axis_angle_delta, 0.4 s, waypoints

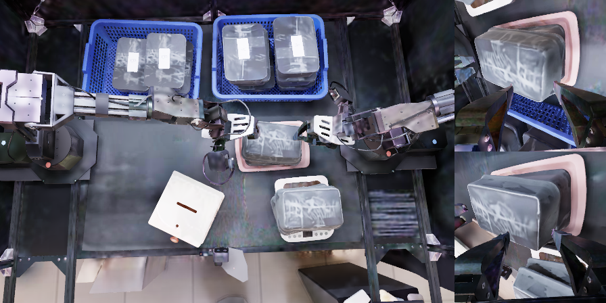R -12 -233 121, 6 54 -84, -10 -83 -54, 54. L 3 -83 127, -7 -55 -83, 10 82 -56, 54. Camera -208 -14 952, 20 -1 -98, -3 -100 1

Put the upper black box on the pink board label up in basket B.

right position: 0.0 0.0 0.0; rotation: -0.82 -0.56 -0.14 0.7; gripper: 5.4
left position: -0.4 -0.1 -0.7; rotation: 0.92 0.03 -0.39 0.8; gripper: 5.3
